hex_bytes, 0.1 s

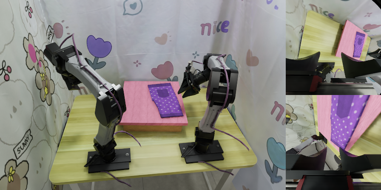R 209 644 774, -77 63 10, 64 74 22, 45. L -267 538 718, 8 72 69, 90 -35 25, 80. Camera 841, 0 65 76, 100 0 0

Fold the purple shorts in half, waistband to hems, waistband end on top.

8B681483376374A6AA797800800800800800800136
